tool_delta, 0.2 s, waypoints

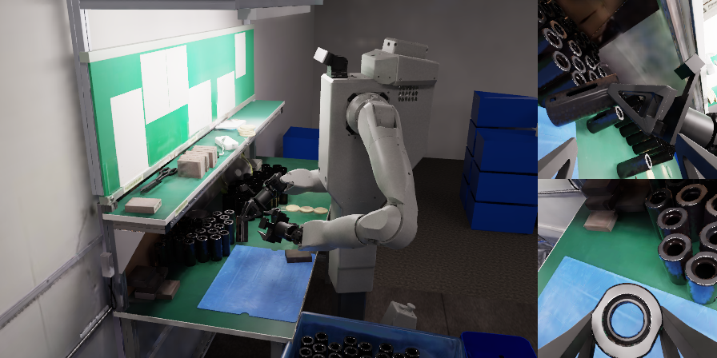R -104 837 1826, -69 57 -44, -25 39 89, 46. L -20 810 1728, -68 5 73, 35 -86 38, 75. Camera 1029, 0 34 94, 100 0 0

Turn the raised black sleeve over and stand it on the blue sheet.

R509495488526508520494 L500493498488511485501
